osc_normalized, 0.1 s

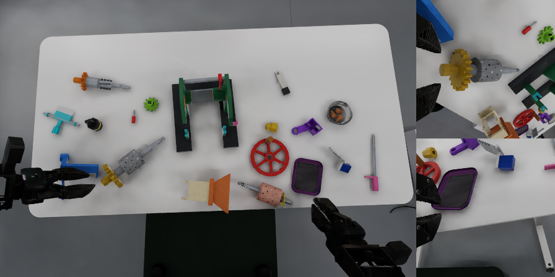R 223 -303 53, 53 16 -84, -85 18 -50, 16. L 304 335 77, 6 -72 -69, -60 -58 55, 47. Camera 284 -8 867, 17 1 -99, -3 -100 -1

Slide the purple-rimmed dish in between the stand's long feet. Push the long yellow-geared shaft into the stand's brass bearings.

[0.020, 0.011, -0.030, 0.000, 0.000, 0.000, 0.69, 0.003, -0.026, -0.029, -0.014, 0.009, 0.002, 0.02]
